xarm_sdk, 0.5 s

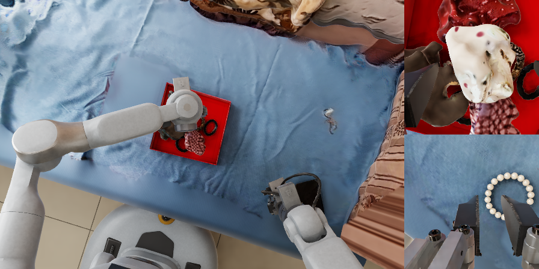R 356 -331 116, 12 10 -99, 61 -79 0, 22. L 527 17 93, 7 2 -100, 39 -92 0, 85. Camera 404 -70 1315, 6 2 -100, 29 -96 0
right.set_servo_cartesian([356.5, -331.2, 115.7, -179.8, -8.9, 37.3])
right.set_gripper_position(190)
left.set_servo_cartesian([527.3, 17.4, 92.5, 179.8, -4.0, 23.2])
left.set_gripper_position(736)

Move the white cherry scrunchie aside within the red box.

right.set_servo_cartesian([369.7, -305.1, 151.1, -180.0, -8.9, 38.1])
right.set_gripper_position(194)
left.set_servo_cartesian([527.9, 17.5, 60.0, 179.8, -3.9, 23.2])
left.set_gripper_position(377)
